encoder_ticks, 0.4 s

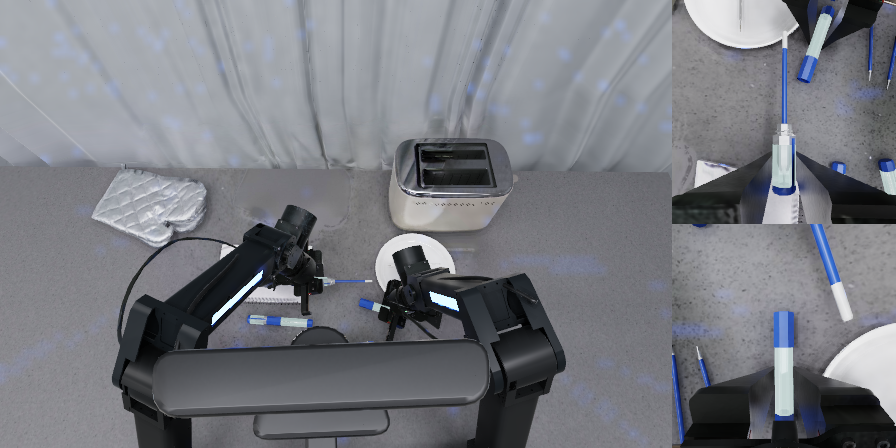R joints 13 115 53 -14 -15 126, 325 -130 14, 11 30 -95, 93 -37 -1, 17. L joints -27 120 84 -41 15 -117, 369 8 106, 5 -34 -94, -100 3 -6, 18. Camera 70 -19 929, 47 -1 -89, -6 -100 -2
2193,3360,2647,1884,1874,3478,17,1739,3408,3005,1581,2221,722,18

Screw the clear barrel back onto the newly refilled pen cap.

2192,3285,2635,1850,1890,3461,0,1739,3408,3005,1581,2221,722,0
